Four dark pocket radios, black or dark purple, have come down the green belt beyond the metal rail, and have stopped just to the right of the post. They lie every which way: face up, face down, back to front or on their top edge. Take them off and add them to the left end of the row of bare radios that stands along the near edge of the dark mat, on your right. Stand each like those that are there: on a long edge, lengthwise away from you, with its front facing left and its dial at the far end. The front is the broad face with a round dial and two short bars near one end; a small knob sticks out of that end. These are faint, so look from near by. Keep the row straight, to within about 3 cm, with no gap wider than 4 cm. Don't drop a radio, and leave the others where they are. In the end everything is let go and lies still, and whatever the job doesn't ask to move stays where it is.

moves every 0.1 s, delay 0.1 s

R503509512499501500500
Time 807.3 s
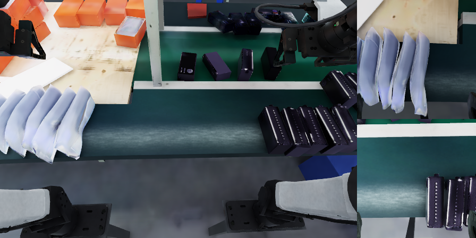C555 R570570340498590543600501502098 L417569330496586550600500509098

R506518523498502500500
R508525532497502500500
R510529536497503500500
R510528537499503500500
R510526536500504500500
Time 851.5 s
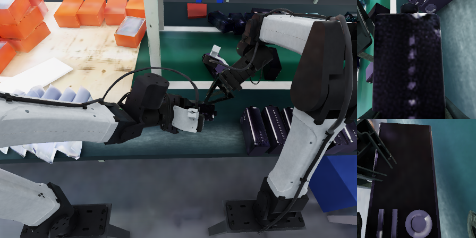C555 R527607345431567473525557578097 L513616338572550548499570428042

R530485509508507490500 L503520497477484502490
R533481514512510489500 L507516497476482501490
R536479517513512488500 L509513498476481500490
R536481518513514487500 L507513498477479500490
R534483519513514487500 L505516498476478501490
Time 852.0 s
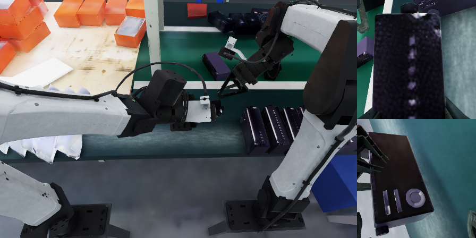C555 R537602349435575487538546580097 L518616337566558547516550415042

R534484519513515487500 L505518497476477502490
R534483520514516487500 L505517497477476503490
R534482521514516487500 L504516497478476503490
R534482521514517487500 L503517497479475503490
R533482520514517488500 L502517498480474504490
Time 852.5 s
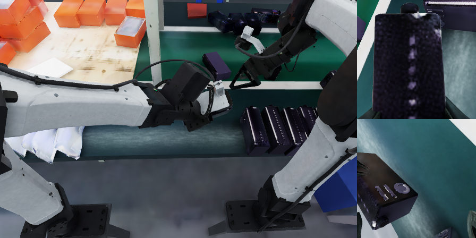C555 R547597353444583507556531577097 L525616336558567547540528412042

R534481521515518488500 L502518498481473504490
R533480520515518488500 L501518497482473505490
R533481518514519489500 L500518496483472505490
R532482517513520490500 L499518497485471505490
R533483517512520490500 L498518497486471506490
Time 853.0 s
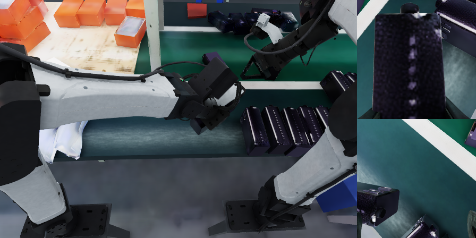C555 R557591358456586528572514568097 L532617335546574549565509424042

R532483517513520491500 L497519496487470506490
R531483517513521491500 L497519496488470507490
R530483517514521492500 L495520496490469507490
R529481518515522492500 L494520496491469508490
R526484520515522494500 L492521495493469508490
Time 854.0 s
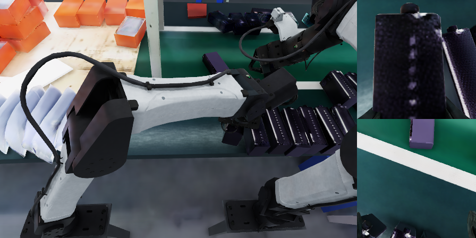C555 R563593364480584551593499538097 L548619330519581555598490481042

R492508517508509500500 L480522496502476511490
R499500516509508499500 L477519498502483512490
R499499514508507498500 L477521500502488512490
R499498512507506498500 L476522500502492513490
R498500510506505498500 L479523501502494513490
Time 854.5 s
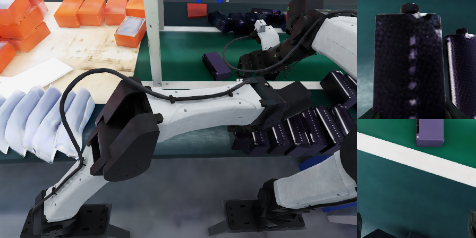C555 R558598366480584551594501535097 L550623329511581557599487499042

R499501509506504499500 L481525501502495513490
R500500509506504499500 L482523500502496513490
R500500509506504499500 L483521500503497513490
R500498510506504498500 L484518500503497512490
R500499510506504498500 L485517500503497512490
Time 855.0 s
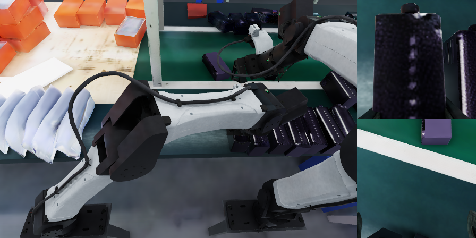C555 R555602365479584550594502535097 L550627329507582557599489503042

R501499510506504498500 L485517501503497512490
R503498510506504498500 L484515501503498512490
R505496510506504498500 L482514501503498512490
R506495511506504498500 L481512501503499512490
R506495510506504498500 L481512501503499512490
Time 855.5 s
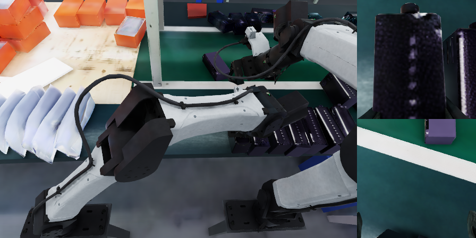C555 R554603365479584550593502535097 L551628329507582557599488504042

R506495510506504498500 L481512500503499513490
R506495510506504498500 L480513500503499513490
R505495509506504499500 L481513500502499512490
R503495507505503499500 L483512499501499511490
R502495505503502500500 L486509499500500508490
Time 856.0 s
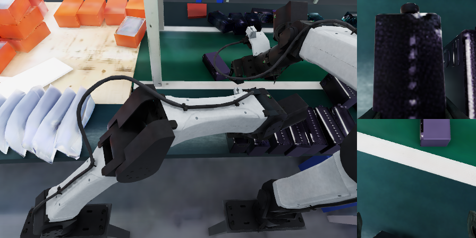C555 R555603367482583553595500533097 L548630329502580560600494505042

R501494503 L490506498499500506490
R500495501 L495503498
R500496500
R500496500
R500496500 L503498501
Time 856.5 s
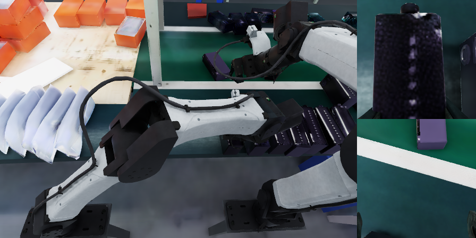C555 R555602367483582554595499532097 L545632329497581559600500505042

R500497500 L503498501
L503498501
L503497501
L503497501
L502497500
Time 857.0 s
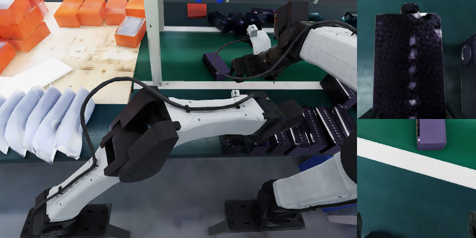C555 R555602367483582554595499532097 L545632329497581559600499505042

hold
hold
hold
hold
hold
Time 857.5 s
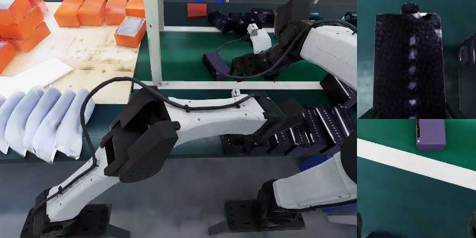C555 R555601367483582554595499532097 L546631329497580559600499505042

hold
hold
L509504502
L518509504
L517513503
L508517500
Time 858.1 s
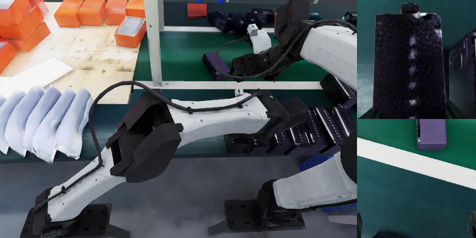C555 R555601367482582554595500532097 L551632331500580560600496505042

L498515497499500503490
L498510498
L499507498499500501515
L499507498499500501515
L499507498499500501514
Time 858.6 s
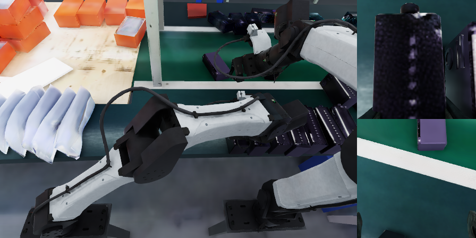C555 R555601367482582554595500532097 L551634331499580560600498505055

L499507498
L499507498
L499507498
L499507498
L499507498
L499493497505500501500
L498480495510500501500
L498466494514499501500
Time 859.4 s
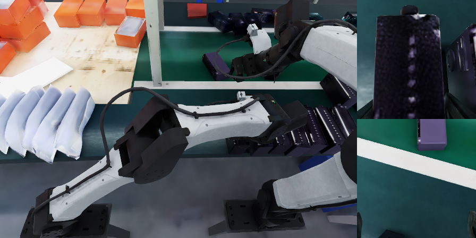C555 R555601367482582554595500532097 L550635330497579562600500505055

L499451495517499499500
L498439499517498497500
L495433501517498497500
L481438503513497497500
L470444504509497497500
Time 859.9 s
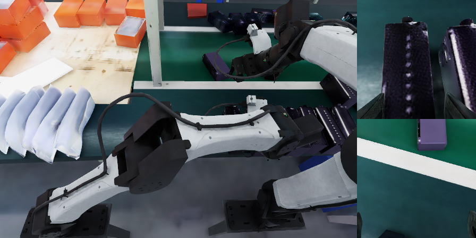C555 R555601367482582554595500532097 L551625327497567574600501503055

R499508513 L459455503505497497500
R499516526 L458463504504498496500
R499523535 L462472505503498496500
R499531540 L462478508503498496500
R498531541 L461481509503499496500
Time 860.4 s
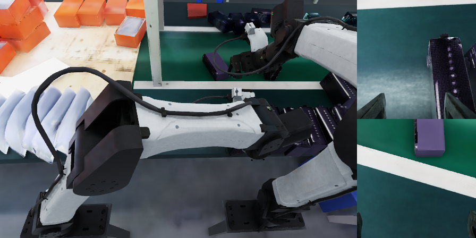C555 R555606375482583553595500532097 L536617325496566575600502504055

R498526541 L460482508503499496500
R497525542 L461481508503500495500
R497525541 L463481508503500494500
R497526538 L465484507502500495500
R497521525 L478485506502500496500
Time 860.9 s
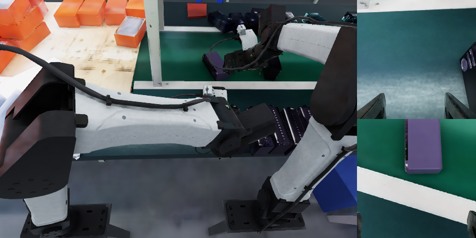C555 R555614391482582554595500532097 L518616326495565576600502505055

R497519520 L491486505502500496500
R497517518 L499489504501500496500
R498518520 L498491503
R498521517 L497491502
R498521513 L496491502
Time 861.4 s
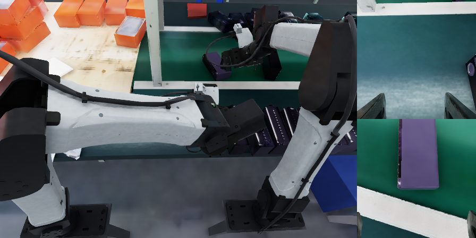C555 R555617397482581555595499532097 L517615326497564577600499505055

R498519511 L496491502
R498518511 L497493502
R498518510 L498497501
R497519510
R497519508 L500502499
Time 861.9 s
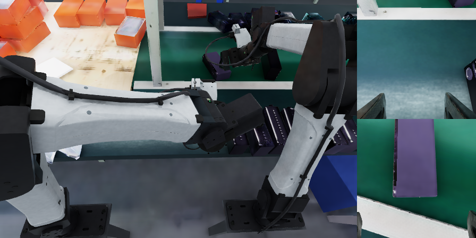C555 R555619401482581555595499532097 L516612327498563577600497505055

R497517506 L500502499
R498515504
R499514503
R499514503
R499513502
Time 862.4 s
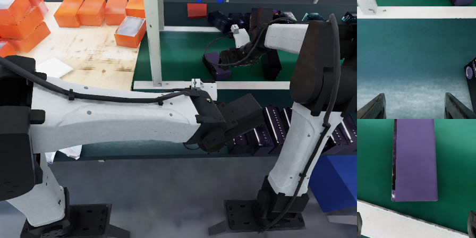C555 R554621402482581555595500532097 L516613327498564577600497505055

R499509501
R500503501
hold
hold
hold
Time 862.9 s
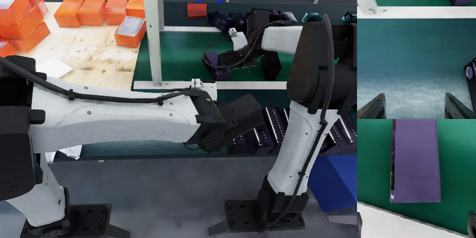C555 R554624403482582554595500532097 L516613327498564577600497505055

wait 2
R498513507
R495525514501500500500
R494530515
R492534517
R492531522
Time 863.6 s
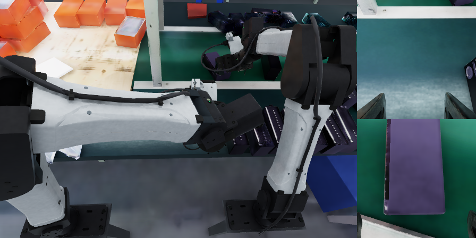C555 R553633406482583553595500532097 L516613327498564577600497505055

R493523523
R494519519
R495516514
R497511512
R498509509
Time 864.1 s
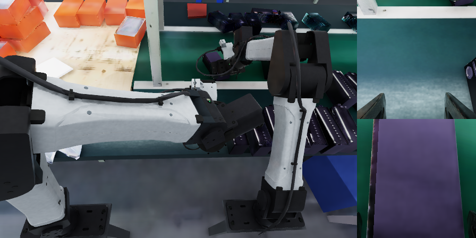C555 R550642413482582555595499532097 L516613327498564577600497505055

R498505504
R499503502
R499502501500500500460
R499502500500500500460
R499502500500500500460
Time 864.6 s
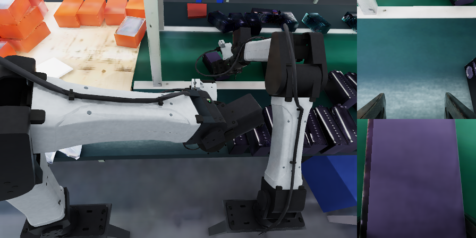C555 R550643415482582555595499532072 L516613327498564577600498505055

R499502500500500500460
R499502500500500500460
R499502500500500500460
R499488501 L500498506496499495500
R499473502 L501495513492498489500
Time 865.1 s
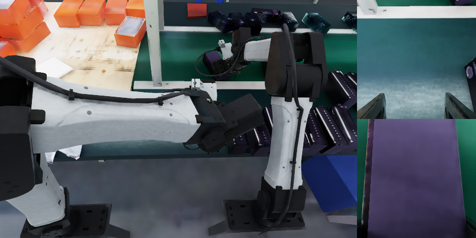C555 R550643415483582555595499531072 L516613327498564577600497505055

R499458500500500501490 L502491518490497484500
R500446499501500503490 L506484520490498481500
R501448500502500504490 L511480514493500482500
R502446489503500511490 L518475515494501479509
R503443480505499518490 L520473518493501477509
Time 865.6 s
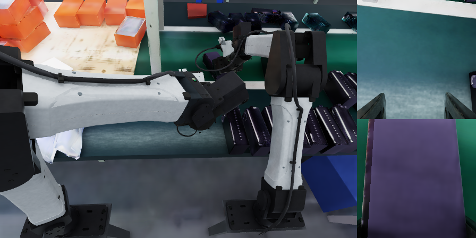C555 R550639413482585549595503531072 L513614333502574567598486512059

R502444469505499524490 L522470526493501474512
R503449465505500527490 L524467531493501473508
R498455465505499529490 L528466535493503472512
R491459465506498529490 L533468538494505472509
R488461478508497523490 L530477528496505479505
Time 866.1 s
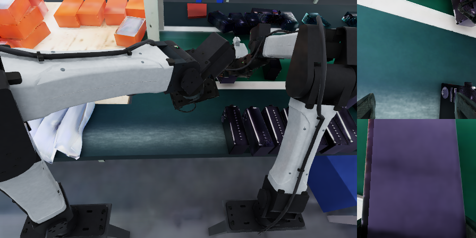C555 R553633397461580546592530526072 L517605345521578559590461518079

R487458479509497522490 L530488528496507482500
R487456480509497522490 L530492531496508483500
R489457477509497521490 L530489534497507483500
R489456474508497521490 L528487542499506483500
R488457474507496521490 L527487541500507483500
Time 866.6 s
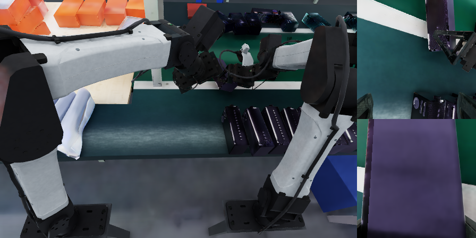C555 R550629386446571545584550523072 L523604357535578552583449520079

R486458473507496520490 L528489538500508484500
R488461482507496516490 L523490527501507487500
R489463484507496515490 L520491523502506489500
R490465486507496514490 L519490520502506490500
R492467484506497513490 L519489523503506490500
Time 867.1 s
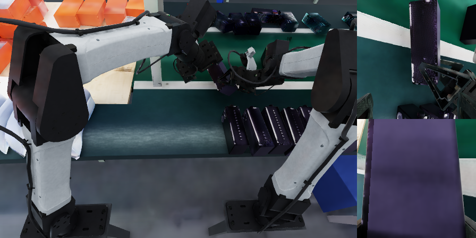C555 R547625379435562544575562522072 L527604366545575548578441520079

R492468484506497512490 L516491524504505491500
R493467487507497511490 L513492520504504492500
R493468489507497510490 L513491518504504492500
R494469490507497509490 L514489517504504492500
R494470490507496509490 L514489518504504492500
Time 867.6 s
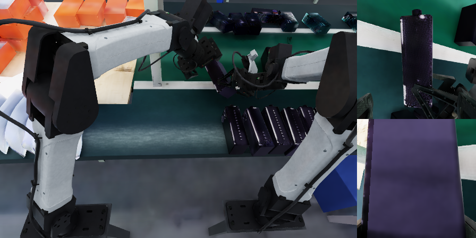C555 R546623375431558543570568521072 L528605371550574546575437519079

R494471489507496509490 L514490519505504492500
R495472490507497508490 L512491516505504493500
R496473491507497507490 L512491513505503494500
R497474494508497506490 L512489511505503495500
R497474496508497506490 L512488510505503495500
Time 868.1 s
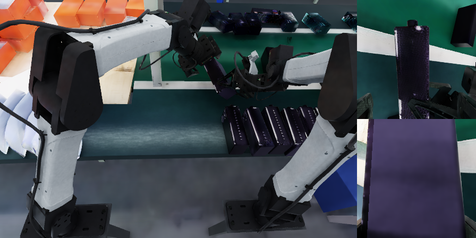C555 R545622373429556542568571520072 L529606374552573545574435519079

R497475496508497506490 L511489510505503495500
R497475495508497505490 L510490509504502495500
R497477496507497504490 L508492508504502496500
R497483498506497503490 L505494506503501497500
R497492499503498502490 L503496503
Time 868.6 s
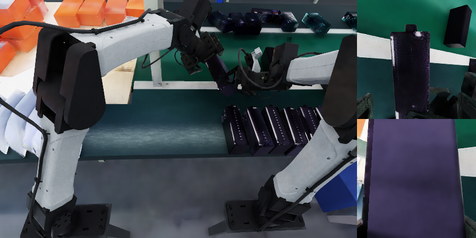C555 R545616372426551545565572526072 L531604376556569546572432515079

L501497502
R500503499
R501503499
R501503500
R501502500
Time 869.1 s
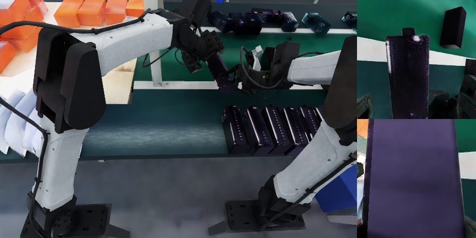C555 R544615372425549544564572527072 L532603376557568547571431514079

R501502500
R501502500
R501502500
R500502500
hold
L507511505
L512519510
L515524513
L512520508
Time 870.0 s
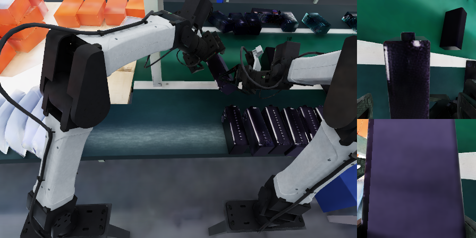C555 R544615372425549544564572528072 L534607379556568547571431514079

L511513505
L511506504
L512503506
L511506505
L510508504
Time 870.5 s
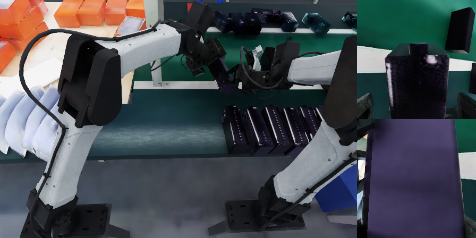C555 R544615371425549544564572527072 L536612383556568547571431514079

L509508502
L508507502
L508506502
L509505501
L508503500
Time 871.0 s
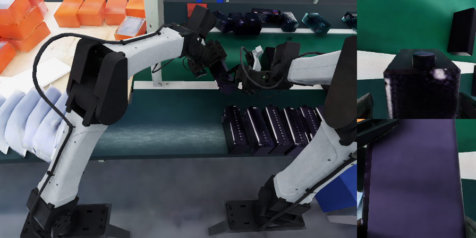C555 R545615372426550545564572527072 L538615384556568547571431514079

L506502498
L505500497500500500496
L505500497
L505500497
L505501497
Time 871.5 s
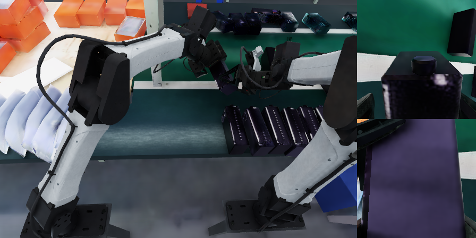C555 R545615372426550545564572527072 L538615385556568547571431514076

L505502497
L503502498
L501501499500500500460
L499500500500499500460
L499500501500499500460
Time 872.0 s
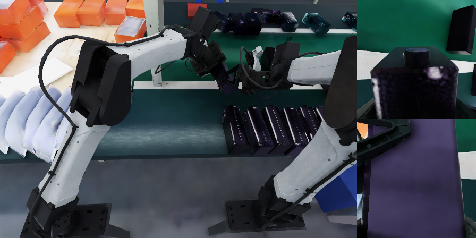C555 R544616371425550544564572527072 L540615384557567547571431513040

L496502500499499501461
L496502501499499501462
L497502500499499501462
L498502499
L498502499
L498502500
L498502500
L498502499
L498502499
L499502499
L499502499
L498502499
L498502499
L499502499
hold
L499502499
L499501500
R501499501501500500527 L499501500
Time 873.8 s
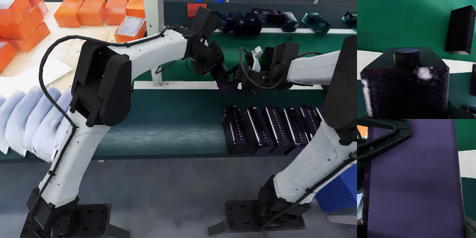C555 R544616371425550544564572527072 L540615384557568546571431513040

R501499501500500500527
R501499501501500500524
L506492502503502496490
L509485504505503494490
R500502498 L509483504505503494490
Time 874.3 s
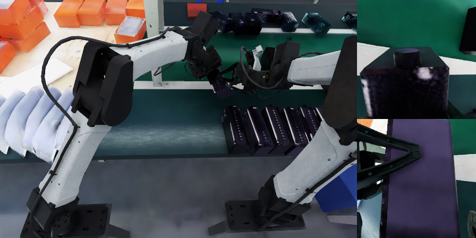C555 R545615372425549545564572528097 L538620383552573545575436518040

R500502498 L509483504505502494490
R510495492 L507486502504502495490
R520489486 L505488501503502496490
R527483481 L502490500502501498490
R527478479 L501490500
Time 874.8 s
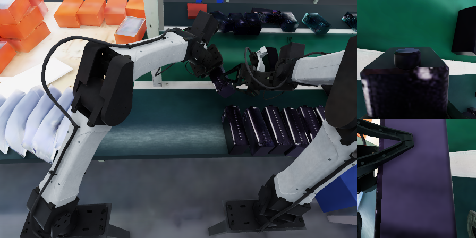C555 R551614370426550546564572525097 L540619384555569546572432515040

R523474477 L486486498500500504490
R521475477500497499500 L471482496499499510490
R516479479499497499500 L465480494498498512490
R519483491499499493500 L458477489497498516490
R522486503500502487500 L455476484496498518490
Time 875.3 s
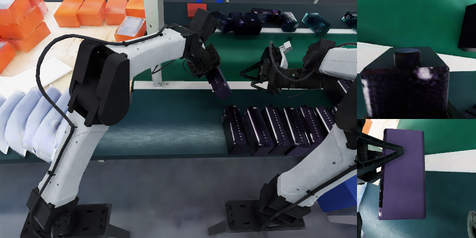C555 R562606366428550547566570526097 L534617381550575543577439517040

R519491506500502486500 L463480485497499516490
R523500513498505483494 L468487476495500518490
R526506519497507481494 L472494469493501519490
R523508519497507484500 L476498470493501518490
R525512523496509484500 L481501464493502518490
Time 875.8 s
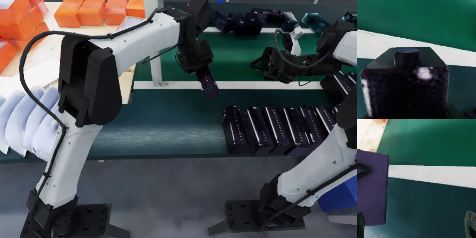C555 R571600373441560554580554526092 L524614375536585539586454520040

R528516527496511483500 L488502457493504519490
R526513528497510484500 L491500459494504517490
R526512531499511484493 L492503456493505518490
R528511533500512484493 L492505456493505518490
R528511532500512484500 L490505459494504518490
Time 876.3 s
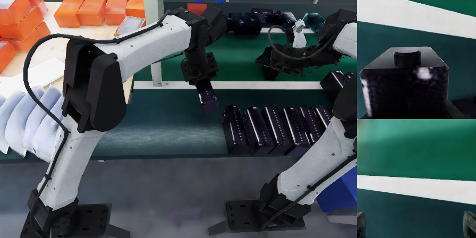C555 R580603383458569559590540517086 L525617361525592529594469516040

R531513534500513484500 L492508458495504518490
R533514534500514483500 L493511456495504519490
R532514533500513484500 L492513458495503518490
R534516531500514484500 L491518458494503519490
R536518530500514485500 L489523459494502519490
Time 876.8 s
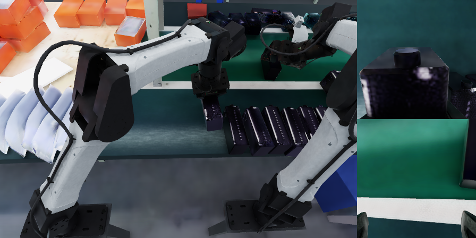C555 R591608395479574564597523505086 L530619346517595525598481508040

R536519528500514485500 L487526462494502520490
R527515522500511488500 L483526471495500519490
R524513517500510489500 L481527481495499517490
R522511515500509491500 L479530489496498515490
R521511515500508491500 L479533492496498515490
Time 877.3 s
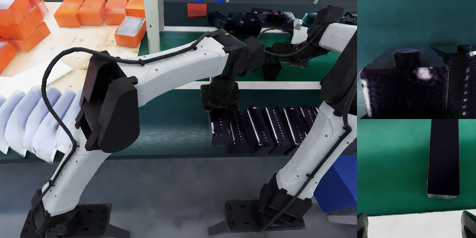C555 R600613401496576564599510495086 L534620337513596523599486503040

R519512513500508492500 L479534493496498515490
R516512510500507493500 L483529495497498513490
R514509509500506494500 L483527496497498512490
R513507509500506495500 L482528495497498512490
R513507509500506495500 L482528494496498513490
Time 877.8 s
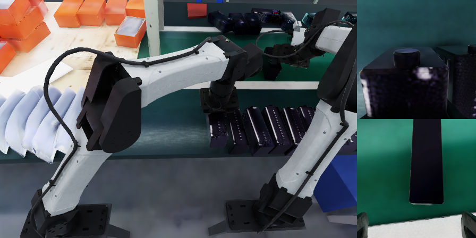C555 R604617404503577564599504490086 L533624337511597523599488504040

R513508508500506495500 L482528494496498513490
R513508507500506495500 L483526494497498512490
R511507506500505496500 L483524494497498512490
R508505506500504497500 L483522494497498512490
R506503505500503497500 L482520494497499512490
